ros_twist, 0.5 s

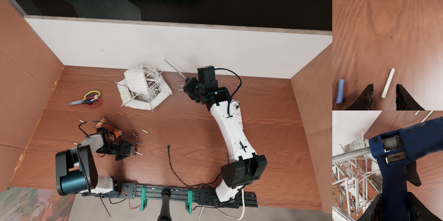R 475 -63 263, 55 40 -74, -37 -67 -64, 23. L 192 188 40, 3 -77 -64, -100 -5 2, 20. Camera 66 9 914, 40 3 -92, 7 -100 0

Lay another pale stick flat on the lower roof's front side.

right_twist: {linear: {x: 0.000, y: 0.000, z: 0.000}, angular: {x: 0.00, y: 0.00, z: 0.00}}
right_gripper: {position: 0.000}
left_twist: {linear: {x: 0.000, y: -0.014, z: -0.042}, angular: {x: 0.00, y: -0.01, z: 0.01}}
left_gripper: {position: 0.020}
